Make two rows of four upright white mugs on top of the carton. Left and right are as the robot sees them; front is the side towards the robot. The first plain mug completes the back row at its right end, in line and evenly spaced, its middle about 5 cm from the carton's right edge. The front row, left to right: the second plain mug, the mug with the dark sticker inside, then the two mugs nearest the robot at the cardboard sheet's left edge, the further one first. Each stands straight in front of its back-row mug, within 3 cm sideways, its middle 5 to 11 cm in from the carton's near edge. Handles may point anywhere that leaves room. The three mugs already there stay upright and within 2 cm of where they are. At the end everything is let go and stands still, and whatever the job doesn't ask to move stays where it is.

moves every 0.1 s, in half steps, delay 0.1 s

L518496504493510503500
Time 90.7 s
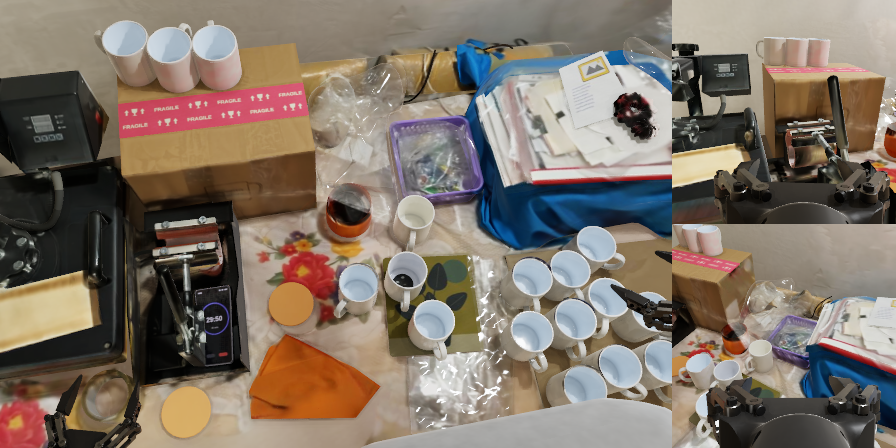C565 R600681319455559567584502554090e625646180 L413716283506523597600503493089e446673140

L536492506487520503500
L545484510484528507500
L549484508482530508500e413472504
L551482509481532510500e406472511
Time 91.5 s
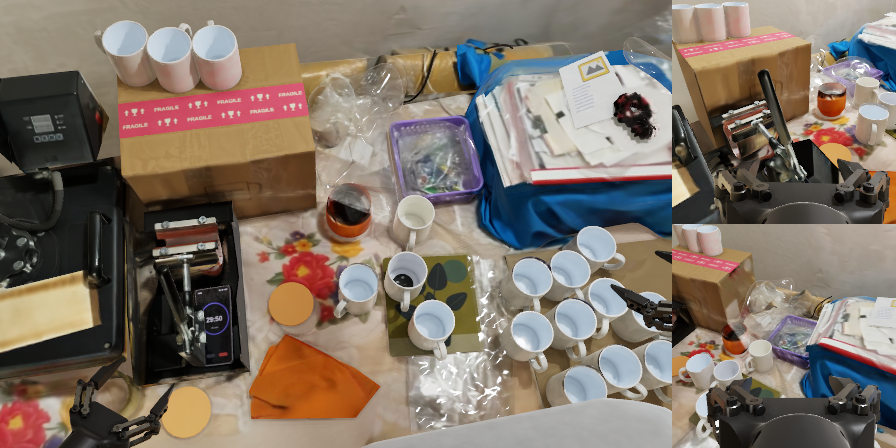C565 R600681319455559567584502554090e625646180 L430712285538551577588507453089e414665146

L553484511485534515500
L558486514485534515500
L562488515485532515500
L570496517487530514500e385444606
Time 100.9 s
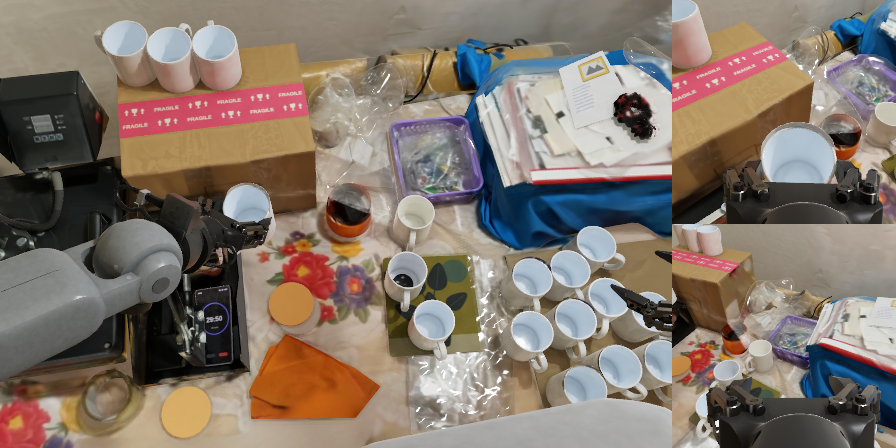C565 R600681319455559567584502554090e625646180 L459699350526570567591505459077e378608252

L423424535504470501490
L424428547504470501490
L420432559504470501490
L430450559504474501490
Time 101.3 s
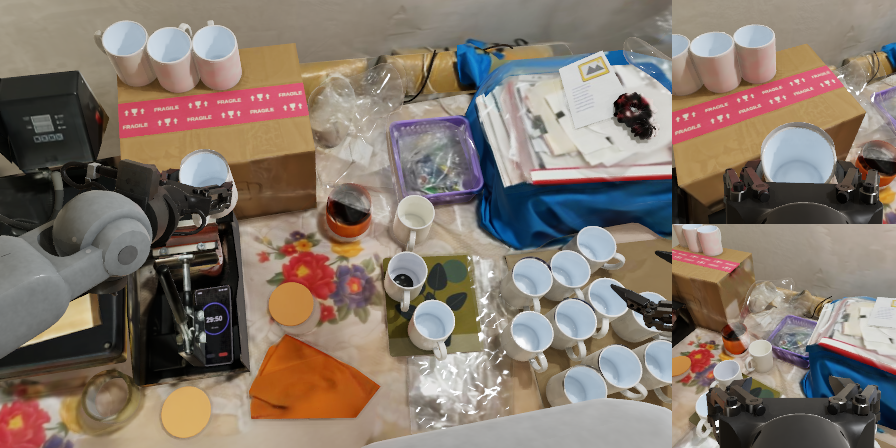C565 R600681319455559567584502554090e625646180 L444685358511569572598505480077e377604247

L441466555504480501490
L446476550503482503490
L464484533502488502490e514478513
L466492536502488500490e515480517
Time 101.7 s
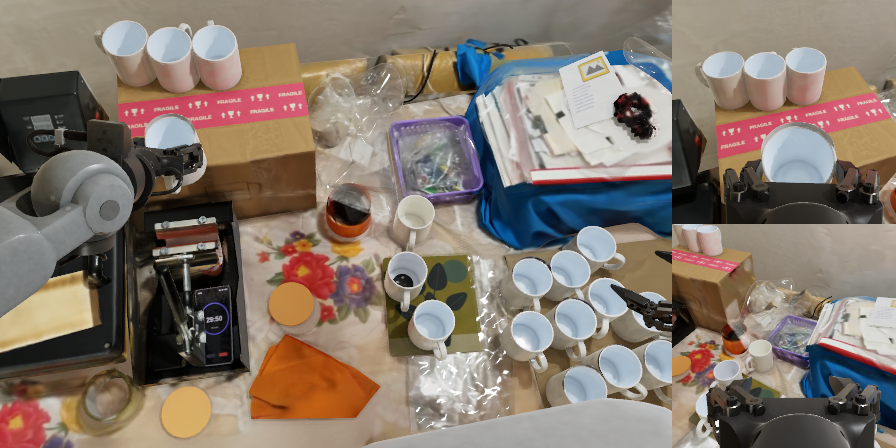C565 R600681319455559567584502554090e625646180 L435679368501567574600506493077e379602250

L452498545502486500490
L438500552502482502490
L460502532500488502490
L462508533500490502490
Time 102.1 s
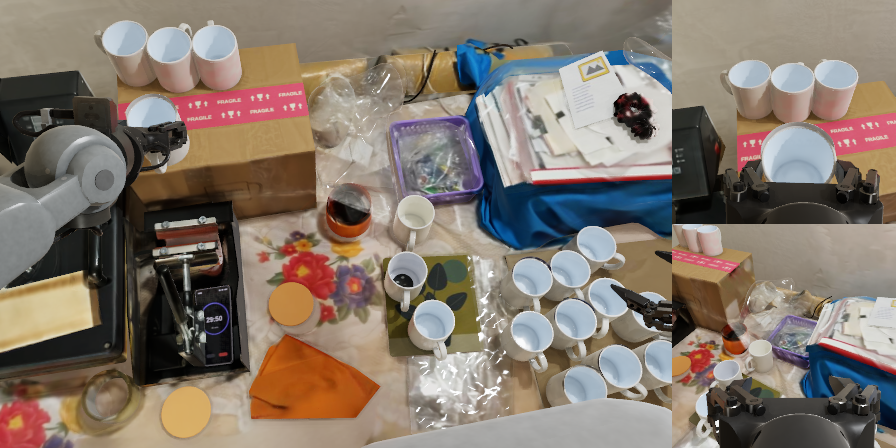C565 R600681319455559567584502554090e625646180 L427679376494566575600507502077e381600254

L450516541500488500490
L446518544502486500490
L449520536502488500490
L460522526500492500490
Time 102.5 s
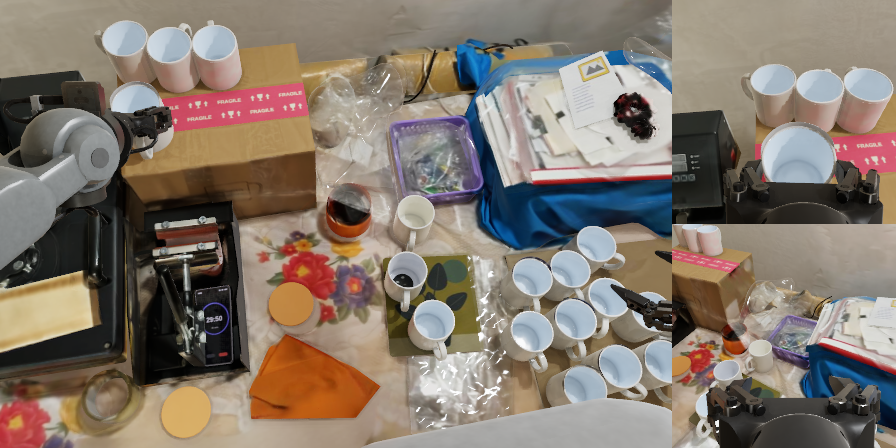C565 R600681319455559567584502554090e625646180 L418681384488566575599506510077e383602257

L463520521500492502490
L479512512
L484512509
L482514508
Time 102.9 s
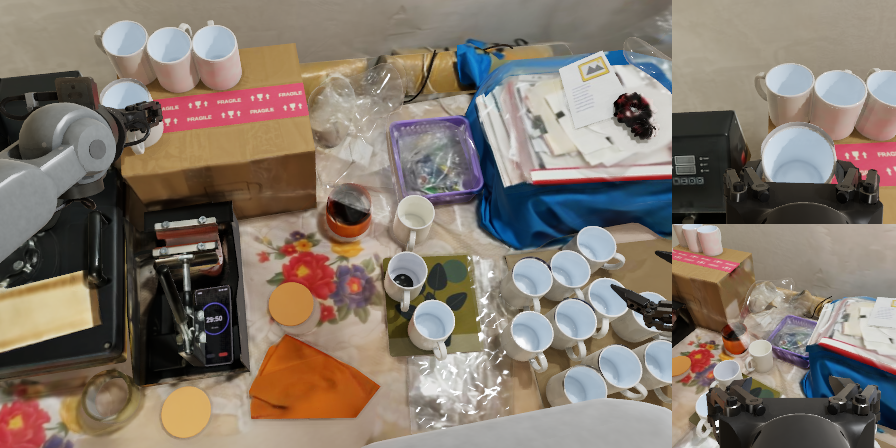C565 R600681319455559567584502554090e625646180 L414684387486565574599507513077e384603260

L480514508
L485512505
L489514504
L491516502
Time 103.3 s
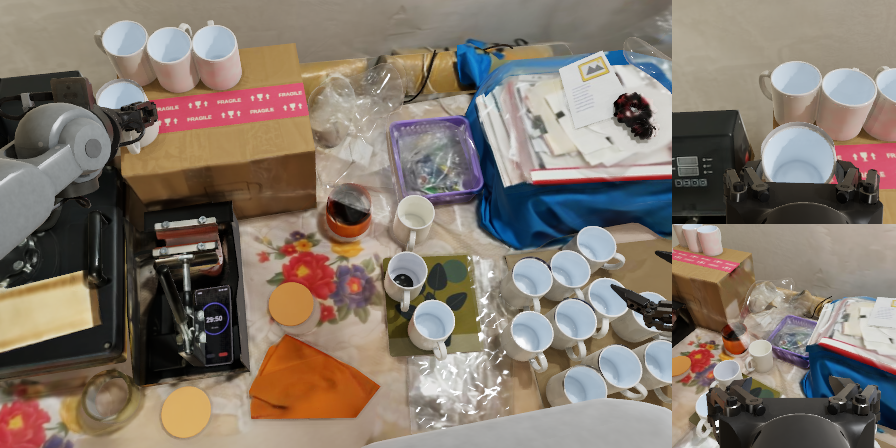C565 R600681319455559567584502554090e625646180 L411686388485565574599507514077e384604260

L491518502
L494514501
L496510501500500500514
L498506502500500500513
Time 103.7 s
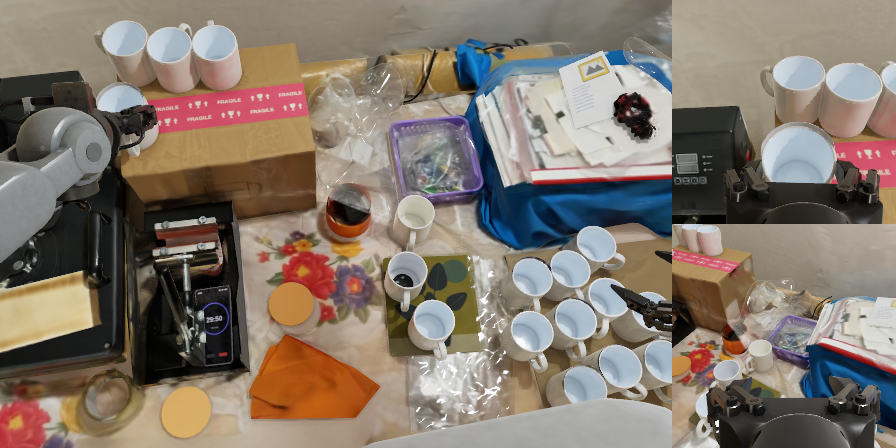C565 R600681319455559567584502554090e625646180 L411688389486565574599506513078e384605261

L496506499498500502511
L497508497
L498508498
L498506498
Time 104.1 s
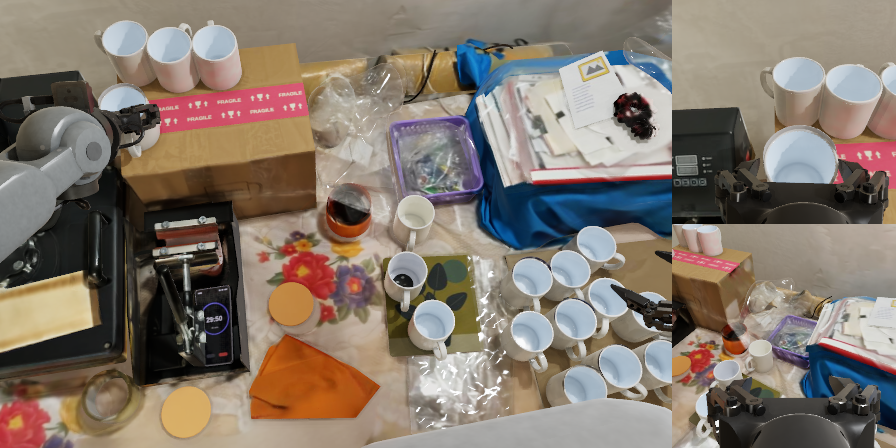C565 R600681319455559567584502554090e625646180 L410688389485565574599507513088e384605261

L498506498
L498506498
L498504498
hold
hold
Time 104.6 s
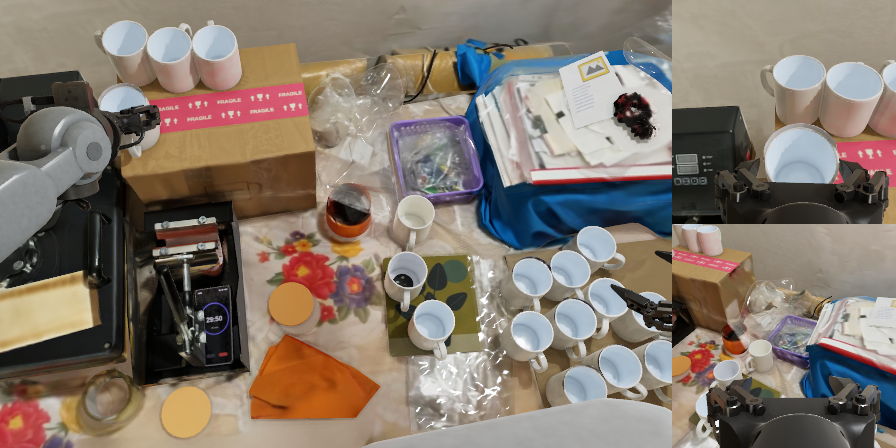C565 R600681319455559567584502554090e625646180 L410689389485566574599507513088e384605261

hold
L501492496
L502484492
L503468486
L504456482
L504448480
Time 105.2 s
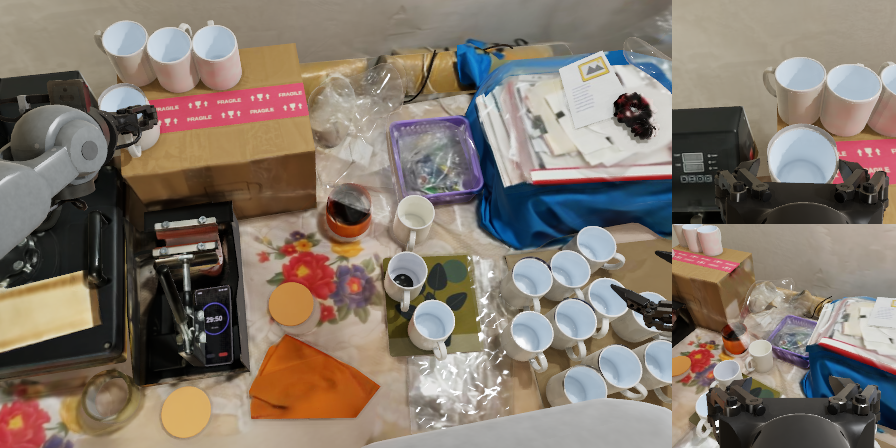C565 R600681319455559567584502554090e625646180 L410684386485566573599508514088e383603258

L507444479
L501456476502502498500
L496464472
L482460451505500497500
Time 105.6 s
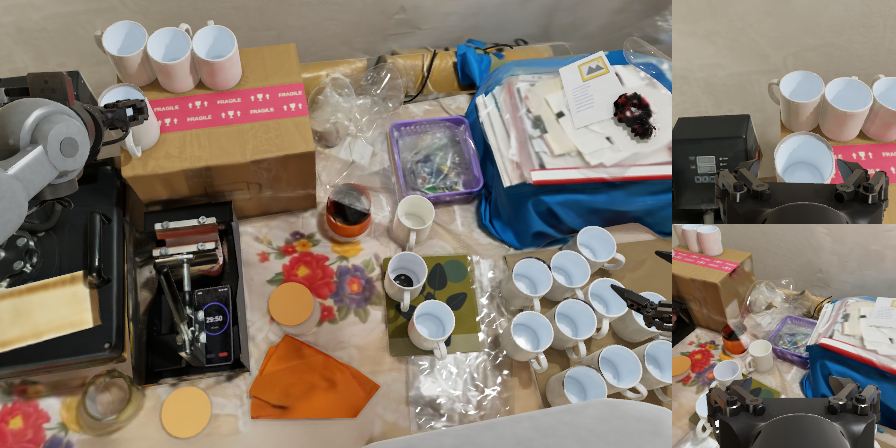C565 R600681319455559567584502554090e625646180 L409675381486566574599507513088e380601249

L475448435507500495500
L473446427505500495500e469496403
L475444425505502497500e475498405
L479450436
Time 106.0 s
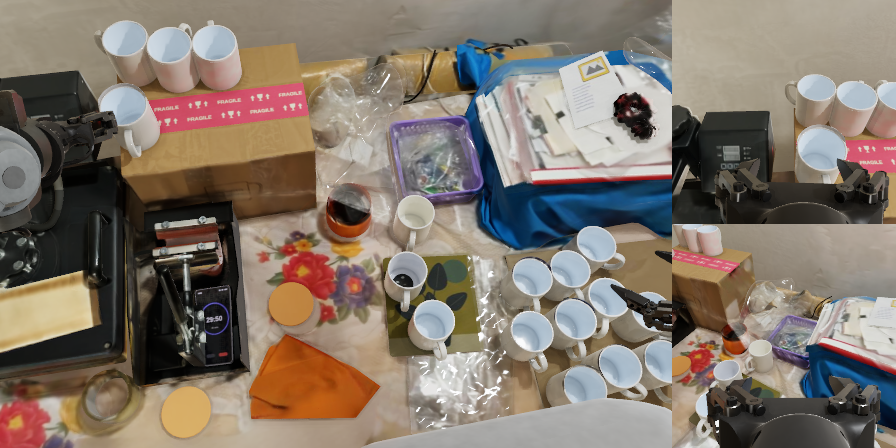C565 R600681319455559567584502554090e625646180 L403665366487564576599504514088e374601234

L482460449503502497500
L490470463
L491476474e498496463
L497486485e502488482
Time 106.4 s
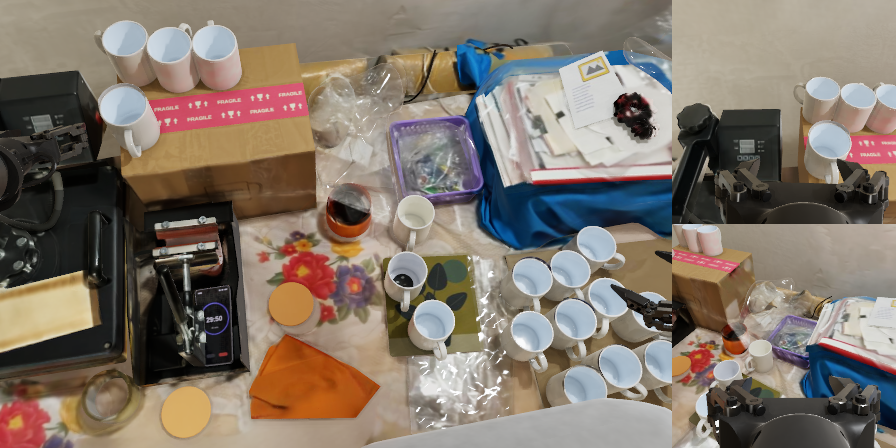C565 R600681319455559567584502554090e625646180 L400659358488563577599502513088e371603223

L499492496
hold
hold
hold
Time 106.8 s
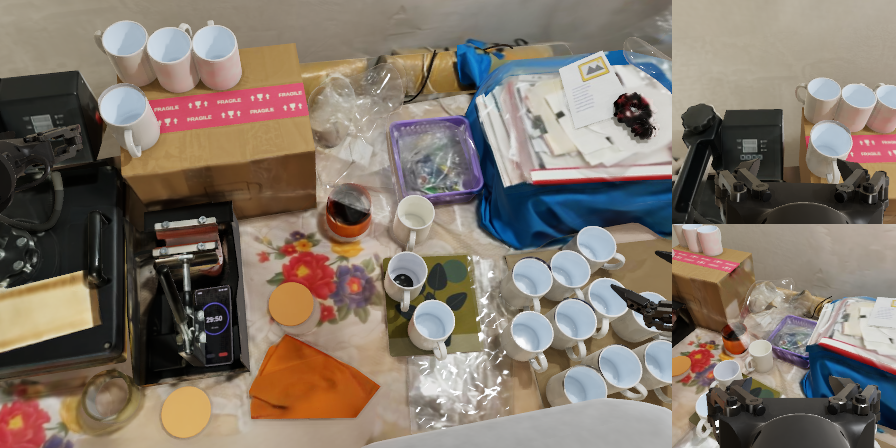C565 R600681319455559567584502554090e625646181 L399658357489563577599502513088e371602221

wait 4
R498506502e500502502
R491522502498498500500e503510507
R483544504496496501500e505520513
R470562508495494503500e508530520
R459578510496490501500e509538524
